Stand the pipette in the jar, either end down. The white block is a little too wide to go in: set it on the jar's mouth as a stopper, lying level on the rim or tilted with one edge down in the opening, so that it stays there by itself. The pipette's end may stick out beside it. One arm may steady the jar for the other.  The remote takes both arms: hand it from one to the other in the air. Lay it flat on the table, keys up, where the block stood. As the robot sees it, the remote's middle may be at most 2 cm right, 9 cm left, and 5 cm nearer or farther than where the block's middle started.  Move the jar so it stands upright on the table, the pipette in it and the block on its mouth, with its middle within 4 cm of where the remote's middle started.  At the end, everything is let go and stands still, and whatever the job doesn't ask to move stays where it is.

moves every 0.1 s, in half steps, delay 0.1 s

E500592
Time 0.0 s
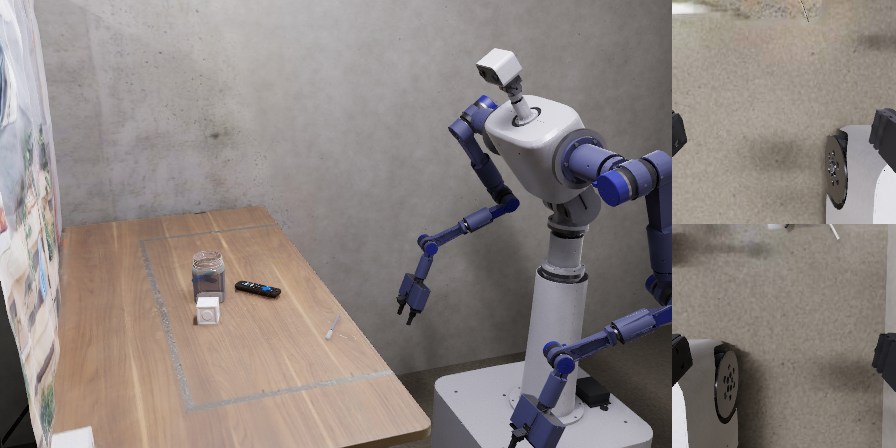C520 R566810838468594491471499596082e663703873 L623808634466593490469499595082e725704662 E500541

L496498501 E500591
L496498501 E500549
L496500501 E500510
L496500501
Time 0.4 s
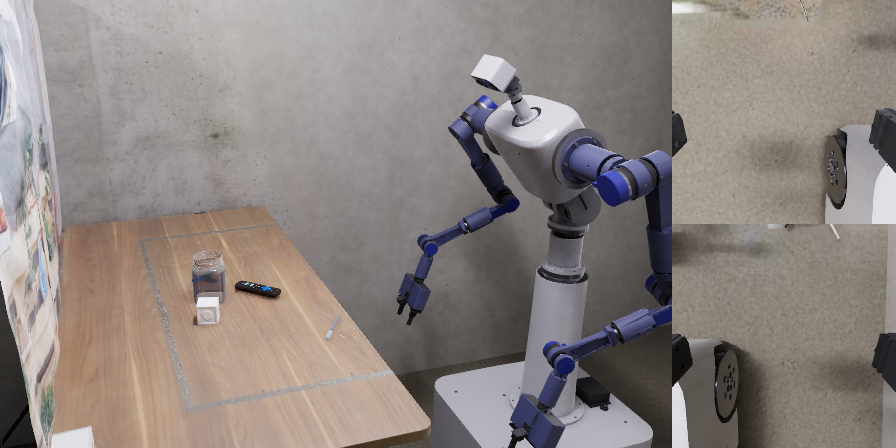C520 R566810838468594491471499596082e663703873 L623808634466593490469499595082e725704662 E500555

hold
L493498502e496502499
L477494507504496501500e487506496
L456488514510490503500e474512490
L435480520513486504500e460518486
L416472527517482505500e447522482
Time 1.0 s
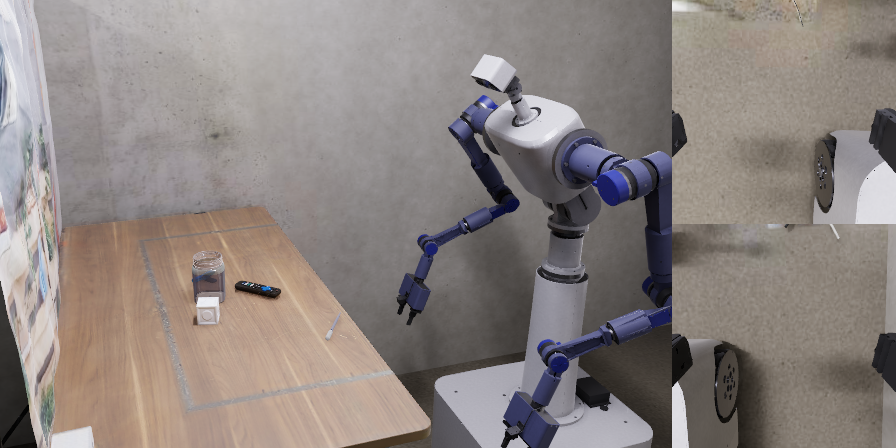C520 R566810838468594491471499596082e663703873 L616806636465594493463493592082e720707660 E500555

L400462532522478505500e434524476
L388452539524478503500e423526472
L380440544526478504500e413524469
L375426551529476503500e404520466
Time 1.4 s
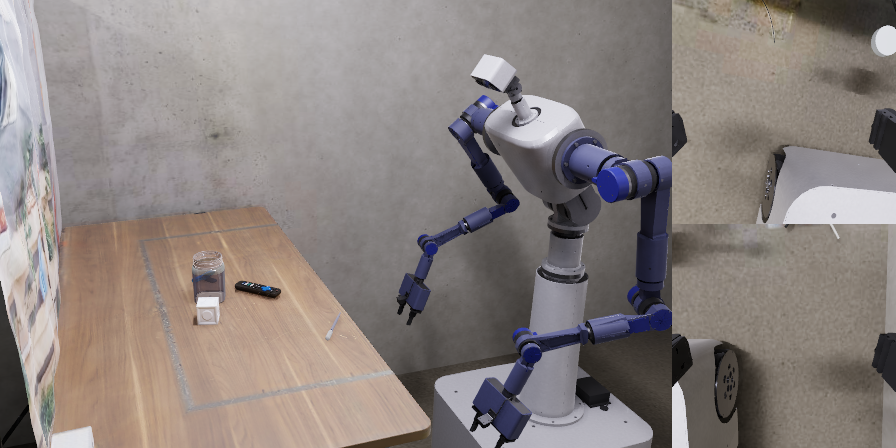C520 R566810838468594491471499596082e663703873 L594797645463593504447476582082e705711655 E500555

L376416556530476499500e394516463
L377404558528478496500e387508461
L385392561527480494500e381500459
L395384562526482491500e379492458
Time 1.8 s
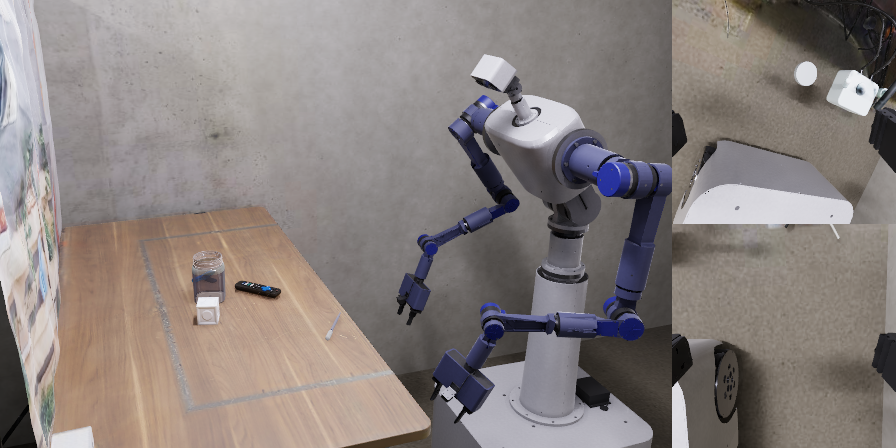C520 R566810838468594491471499596082e663703873 L572780656464592516434463565082e685713648 E500555

L408378560523484488500e376482460
L422374555519486485500e375472459
L437372549515486484500e377462458
L452372542510486482500e381452459
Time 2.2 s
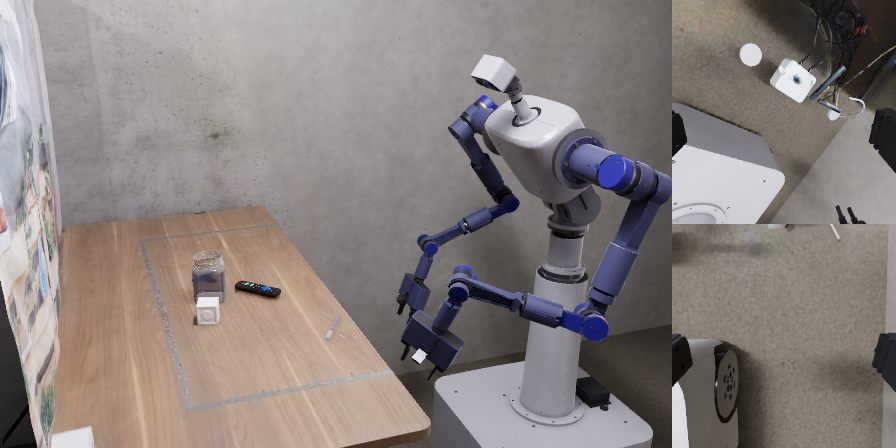C520 R566810838468594491471499596082e663703873 L553752671472592529421461547082e657708639 E500555

L467374534504488480500e384444462
L480378523498488480500e392436464
L490384514493488481500e399432467
L497390503489488482500e407426469
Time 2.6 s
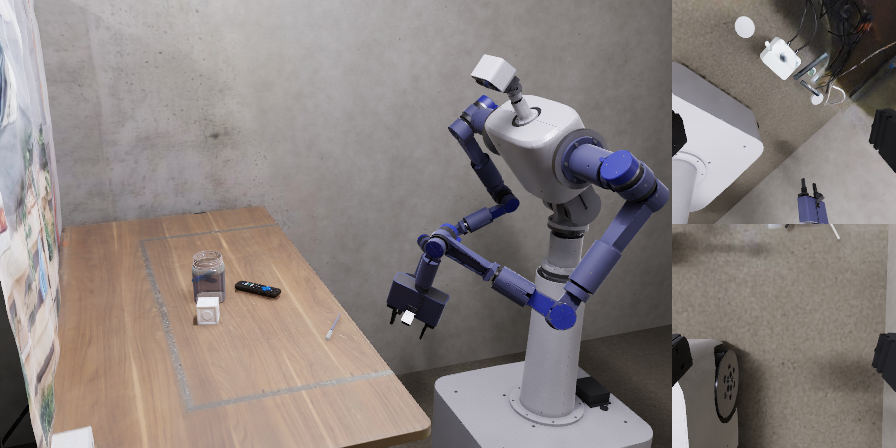C520 R566810838468594491471499596082e663703873 L549727677484595527411474538082e635696631 E500555

L504396495486488483500e415424471
L508404488484488485500e426424477
L511412485481488486500e435428480
L514420481480488490500e445432483
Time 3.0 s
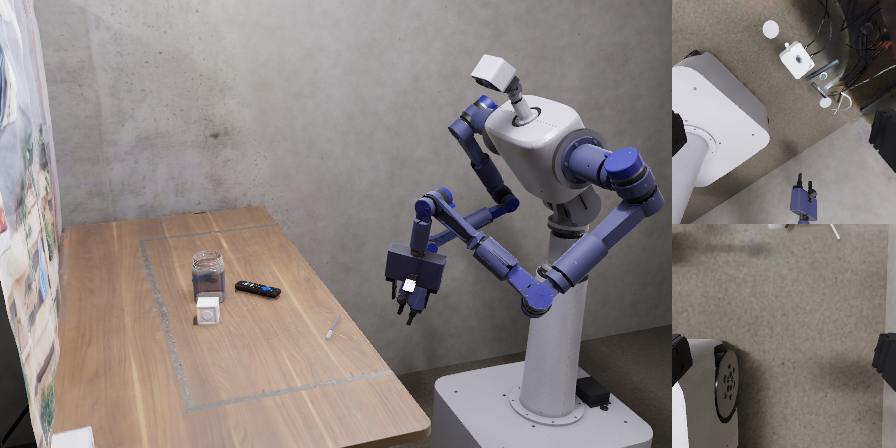C520 R566810838468594491471499596082e663703873 L551709675493598517406488532082e621683627 E500555

L512430481481488492500e457438484
L512442481485490493500e464446487
L510454482487492496500e474458490
L507466485489494496500e481468494
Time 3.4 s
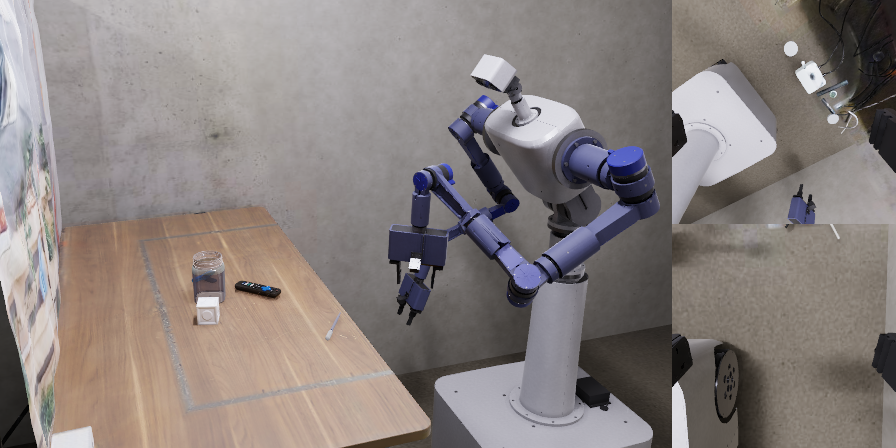C520 R566810838468594491471499596082e663703873 L554695671499600504403498524082e612671624 E500555

L505480491494496498500e489482496
L501492496e496494499
hold
hold
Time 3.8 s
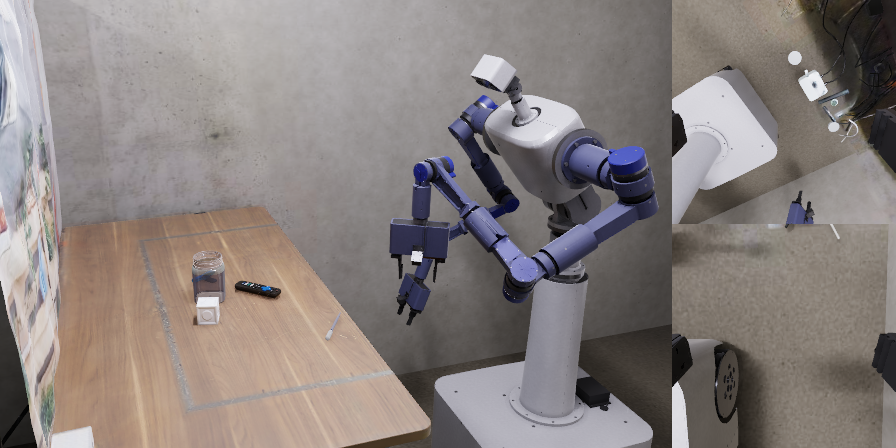C520 R566810838468594491471499596082e662704873 L555692670499600501403499522082e610668623 E500555

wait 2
R490494493499500502500e494502500
R458476466494498506500e477510501
R415450430488496511500e449520501
R379420398485494516500e424528504
R357386374481492521500e401530503
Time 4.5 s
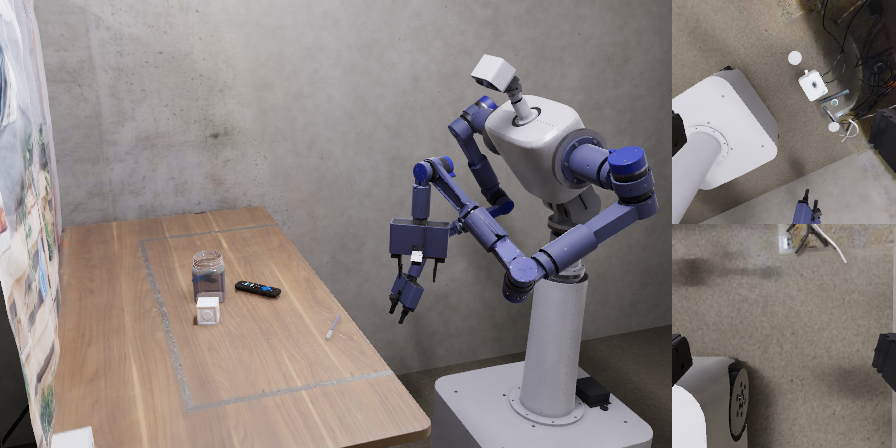C520 R550800825461591483469504595082e652707873 L555692671499600501403499522082e609668623 E500555

R347354357478488525500e381528505
R348326349477486528500e363522504
R360302348477484528500e350512504
R382284353479482529500e338498504
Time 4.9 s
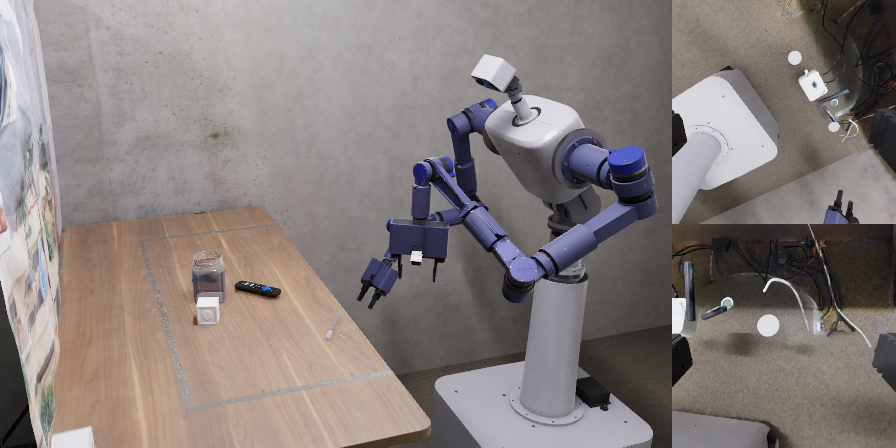C520 R520765794448578464459514590082e626710874 L554692671499600501403499523082e609668623 E500555

R406272364480480530500e333482507
R434272381485480529500e333464507
R460280400487482528500e336448508
R480296421492482527500e346434511
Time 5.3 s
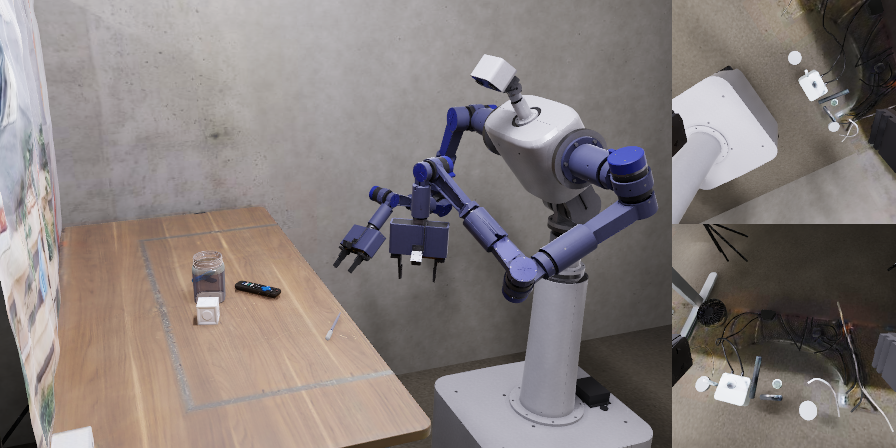C520 R505718768440560448444515582082e593704876 L554692671499600501403499523082e609668623 E500555

R499318443495484524500e362424514
R512338460497486522500e378416515
R518362476500488521500e395414516
R520386489501492517500e414416515
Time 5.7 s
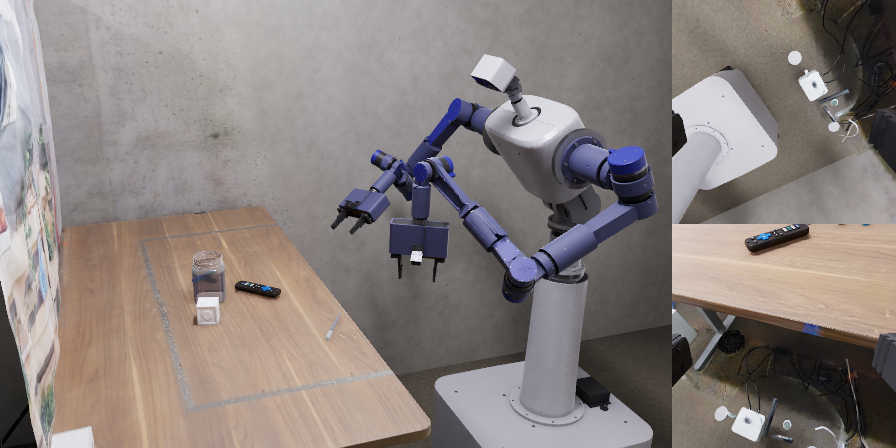C520 R506687759437550441435509576082e569691878 L554692671499600501403499523082e609668623 E500555

R520408498502496515500e431424514
R518430501502496513500e448436511
R513452504503498509500e465452510
R507474504e480472504
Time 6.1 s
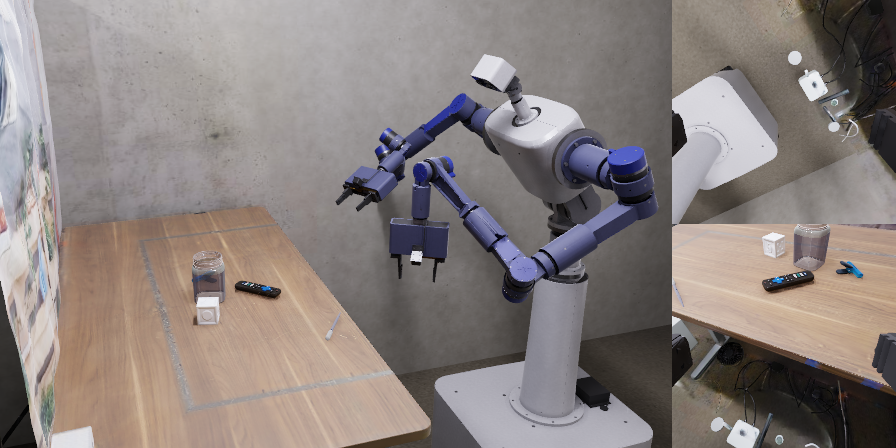C520 R510669758435545439432502574082e556677881 L554692671499600501403499523082e609668623 E500555

R502490501e493490504
hold
hold
hold
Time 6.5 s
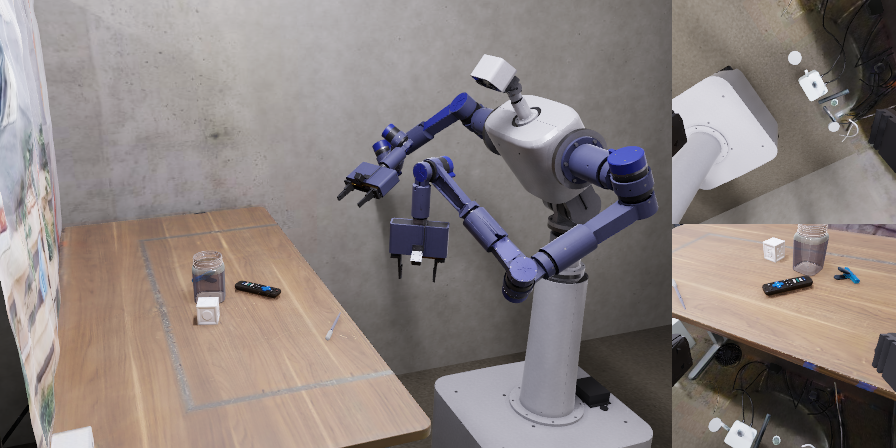C520 R511667759434544439432500573082e553674881 L554692671499600501403499523082e609668623 E500555

hold
B505500500
B510501500
B514502500
B518502500
B518503500
B519503500
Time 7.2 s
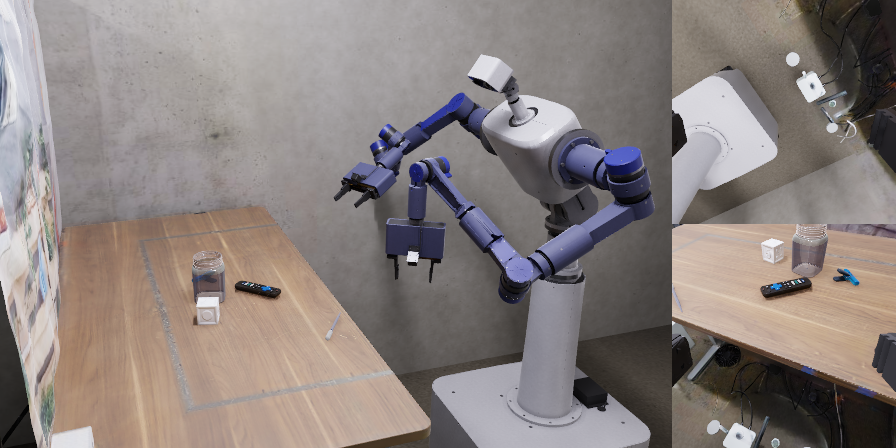C520 R507667757434544439432500573082e550673880 L551692669499600501403499523082e606668622 E500555

B519503500
B519503500
B519503500
B519503500
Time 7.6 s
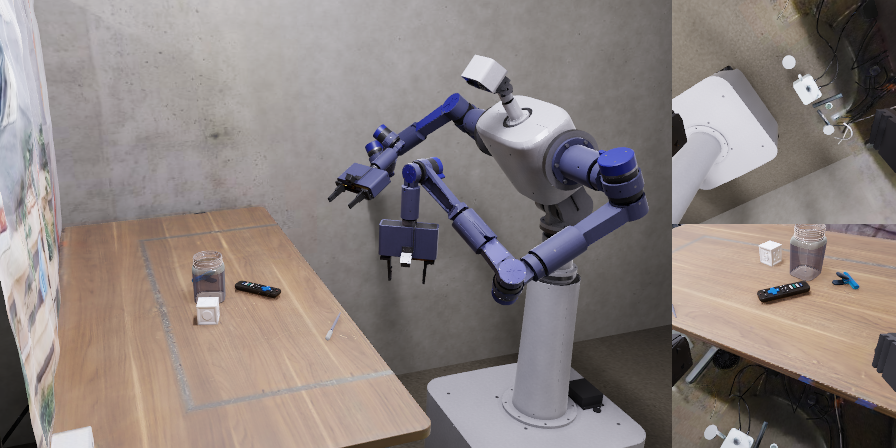C520 R503667755434544439432500573082e545673878 L546692667499600501403499523082e601668620 E500555

B519504500
B519504500
B519504500
B519503500
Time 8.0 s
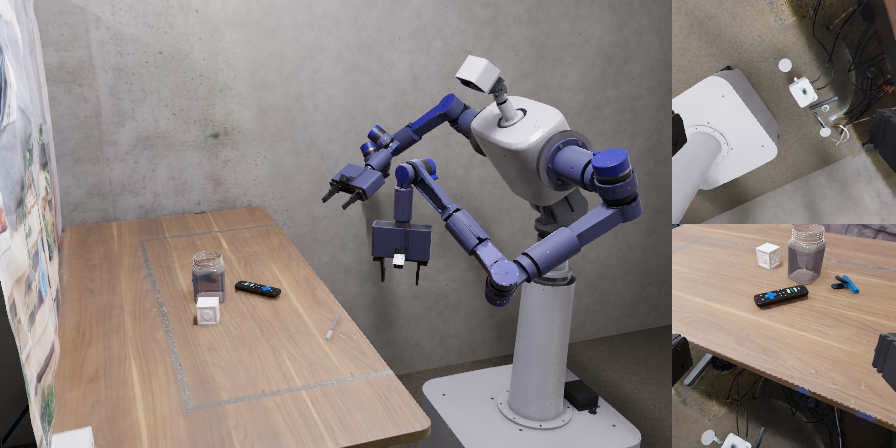C520 R499667753434544439432500573082e541673876 L542692665499600501403499523082e597668618 E500555

B518503500
B518503500
B518503500
B519504500
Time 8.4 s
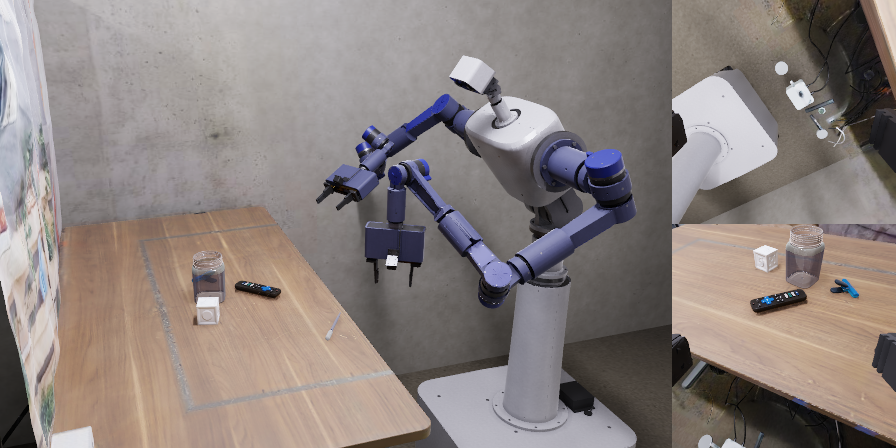C520 R494667751434544439432500573082e536673874 L537692663499600501403499523082e592668616 E500555

B519504500
B519504500
B519503501
B519503500
